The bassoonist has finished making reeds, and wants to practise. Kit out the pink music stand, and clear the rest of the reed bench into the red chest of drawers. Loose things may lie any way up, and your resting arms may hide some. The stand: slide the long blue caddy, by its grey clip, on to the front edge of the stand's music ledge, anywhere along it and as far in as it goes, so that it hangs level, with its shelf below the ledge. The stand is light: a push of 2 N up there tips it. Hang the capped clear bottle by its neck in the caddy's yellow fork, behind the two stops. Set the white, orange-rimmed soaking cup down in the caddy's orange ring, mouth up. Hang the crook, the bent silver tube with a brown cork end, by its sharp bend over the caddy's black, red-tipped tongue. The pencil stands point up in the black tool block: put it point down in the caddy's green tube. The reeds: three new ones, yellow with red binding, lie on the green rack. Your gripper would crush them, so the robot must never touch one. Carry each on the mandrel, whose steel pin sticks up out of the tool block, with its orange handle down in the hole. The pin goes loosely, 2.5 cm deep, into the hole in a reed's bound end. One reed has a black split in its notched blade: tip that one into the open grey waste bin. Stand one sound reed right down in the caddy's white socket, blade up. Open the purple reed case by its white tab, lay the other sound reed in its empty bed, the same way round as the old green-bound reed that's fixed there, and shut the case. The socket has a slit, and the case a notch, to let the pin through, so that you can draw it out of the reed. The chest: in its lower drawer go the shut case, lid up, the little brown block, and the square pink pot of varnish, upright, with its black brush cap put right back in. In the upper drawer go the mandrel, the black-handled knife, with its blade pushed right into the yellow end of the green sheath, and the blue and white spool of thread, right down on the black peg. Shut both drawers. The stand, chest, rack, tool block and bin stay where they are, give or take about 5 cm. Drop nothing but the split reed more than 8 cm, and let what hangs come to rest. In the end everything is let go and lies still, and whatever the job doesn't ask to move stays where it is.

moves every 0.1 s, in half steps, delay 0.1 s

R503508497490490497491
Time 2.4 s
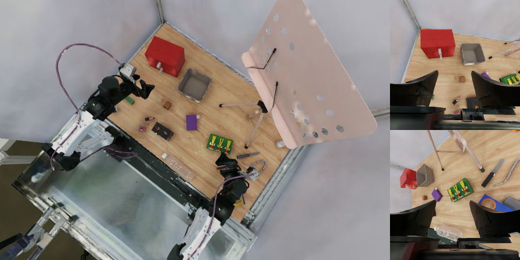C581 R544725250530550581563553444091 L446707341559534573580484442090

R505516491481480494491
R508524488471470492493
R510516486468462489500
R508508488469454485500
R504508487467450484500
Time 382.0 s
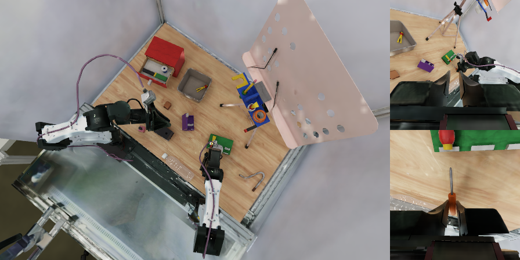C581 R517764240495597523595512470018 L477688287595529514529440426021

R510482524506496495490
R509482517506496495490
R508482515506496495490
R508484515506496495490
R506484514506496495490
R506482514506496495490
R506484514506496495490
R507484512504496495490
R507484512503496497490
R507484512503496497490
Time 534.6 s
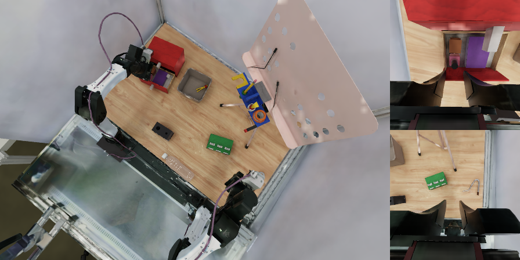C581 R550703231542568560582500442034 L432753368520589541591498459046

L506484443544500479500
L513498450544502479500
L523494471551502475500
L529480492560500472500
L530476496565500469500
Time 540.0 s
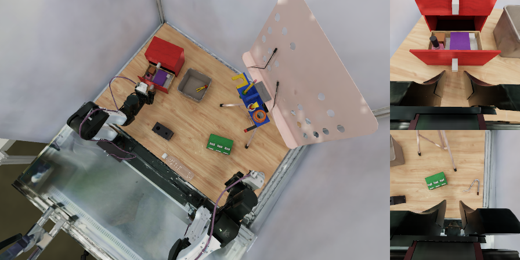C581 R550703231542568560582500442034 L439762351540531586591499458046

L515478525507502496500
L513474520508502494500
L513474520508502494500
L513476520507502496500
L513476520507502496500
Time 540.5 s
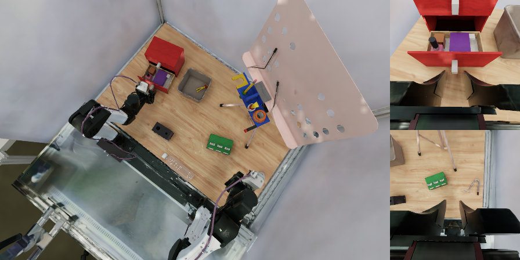C581 R550703231542568560582500442034 L439763352540531586591499458046

L511478518507502496500
L511478518507502496500
L511478518507502496500
L511480518507502496500
L509480517507502498500
L509480517507502498500
L509480517507502498500
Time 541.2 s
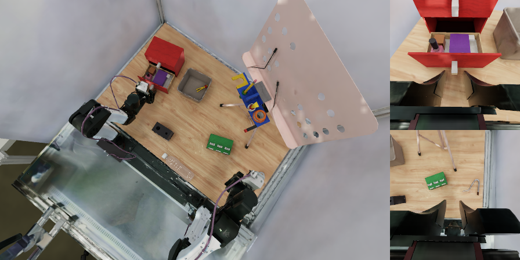C581 R550703231542568560582500442034 L440762353540530586591499458046

L509480517507502498500
L510480515507502498500
L509480517507502498500
L509480517507502498500
L509480517507502498500
L509480517507502498500
L509480517507502498500
L508482515505502497500
L505488510
L503494503
hold
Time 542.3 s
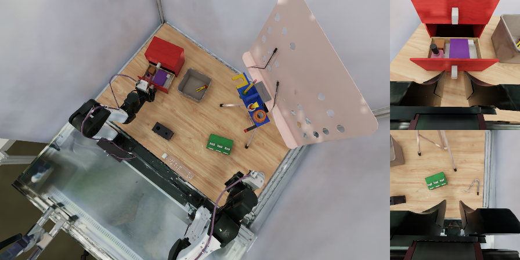C581 R550703231542568560582500442034 L441760354541528587591498458046

hold
L502498501502500501460
L502498501502500501460
L502498501502500501467
L502498501500500500487
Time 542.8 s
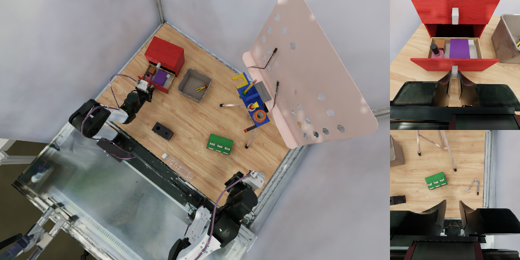C581 R550703231542568560582500442034 L440760355541528587591498458014

L502498501502500501487
L502498501502500501487
L511498520
L522498540
L529496557
L532496561
L531496559
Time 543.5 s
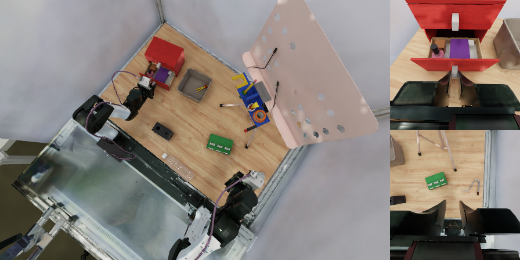C581 R550703231542568560582500442034 L443760361540527587591499458014

L531496559
L531496559
L529496557
L522496540
L520496533
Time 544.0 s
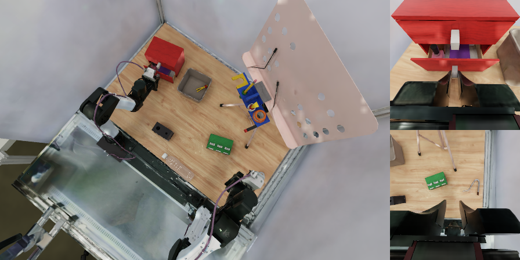C581 R550703231542568560582500442034 L449760373540527587591499458014

L517496528
L518496530
L515496525
L513496520
L511496518
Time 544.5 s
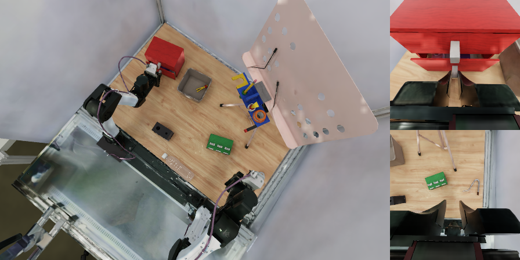C581 R550703231542568560582500442034 L451760378540527587591499458014

L512496516
L512494516
L512494516
L512496516
L511494514
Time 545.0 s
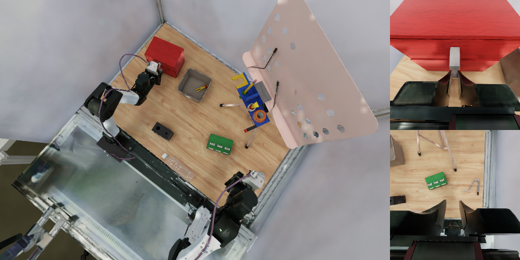C581 R550703231542568560582500442034 L452760380540527587591499458014

L508496509
L508496507
L508494507
L508496507
L508494507
L508494507
L508494507
L508494507
L508494507
L508494507
L508494507
L508494507
L508496507
L508494507
L508494507
L508496507
L508494507
L508494507
L508494507
L508494507
L508494507
L508494507
L508494507
L508496507
L508496507
L508494507
L508494507
L508494507501502498537
L508494507501502498537
L507496506500502500533
L502504501
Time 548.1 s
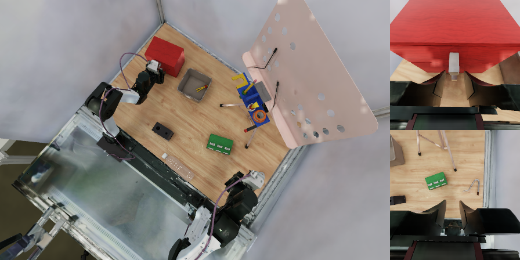C581 R550703231542568560582500442034 L453759382541526587591498458049

L501508498
L501508498
L501506498
R473514507496488499519 L492502483
R448528514494474498519 L485498466
R426542518490464499515 L477494450
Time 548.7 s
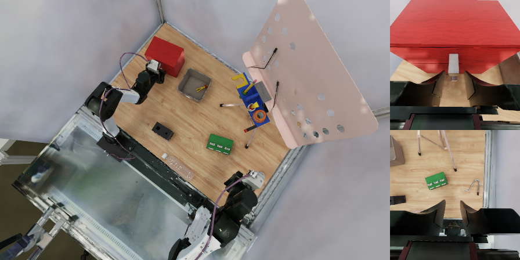C581 R549703232541568561583500445045 L453759382541526587591498458050

R418550516490460499500 L471486435
R438542511490470497500 L476478445
R441546510488472497500 L486482463
R440544512490472497500 L493496475
R449542512490476497500 L495508480
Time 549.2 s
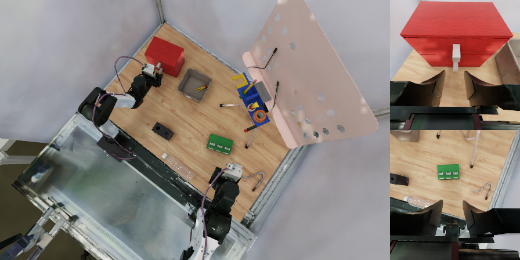C581 R533711235522571567595498470053 L449756375541525588591498458050

R446542515493474496500 L495508480
R443540517493474496500 L497508480
R447536518495476496500 L497508480
R443538517495474496500 L497508480
R442540520495474496500 L497508480
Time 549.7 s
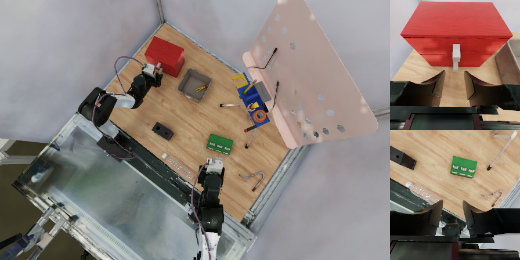C581 R519718237507575565600496494053 L449756375541525588591498458050

R446540520495476496500 L497508480
R442540520495474496500 L497506482
R441542524495474496500 L497500489
R446540522495476496500 L497500495
R439542522493472496500 L496502499
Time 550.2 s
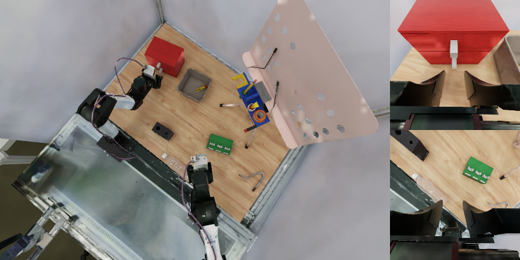C581 R506725240494578563599495516053 L449756373542526587590498457050

R435542523495470496500 L496506499
R440538520496472499500 L494504498
R434540520496468499500 L496504499
R429542521494464498500 L496504499
R432540518494464498500 L496504499
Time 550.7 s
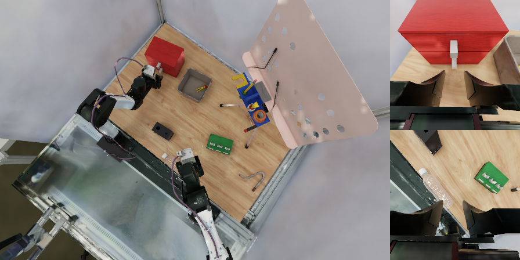C581 R495733243484581556594495533053 L449756373542526587590498457050

R426544518494460498500 L496504499
R424544517494458498500 L496504499
R429540515496460501500 L496504499
R423544513494458500500 L496504499
R421542514494456500500 L496502499
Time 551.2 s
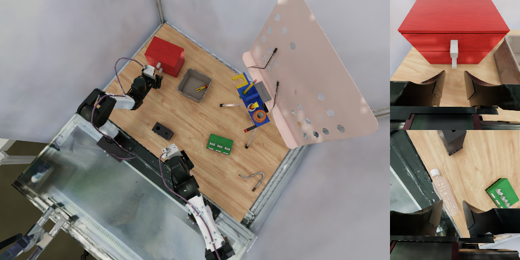C581 R481741247473585546583497555053 L449757373542527587590499457050

R428538510496460501500
R426536512496458501500
R429524515499462504500
R428520517499462504500
R439510516501468504500
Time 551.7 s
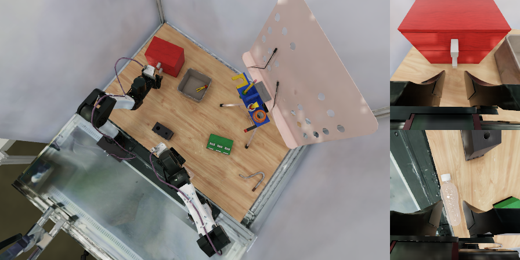C581 R471750248467588534571499570053 L449757373541527587590499457050

R449504518505476506500
R458502517507482506500
R463504514505486506500
R467506513503488505500
R469506512503490505500
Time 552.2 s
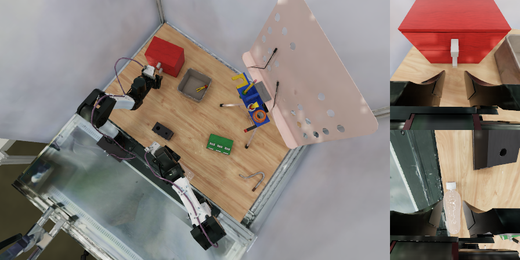C581 R465755250464588530564500577053 L449757373541527587590499457050

R472504511503490505500
R470504510503490505500
R472506509503490505500
R476502505503492505500
R479498502503492503500
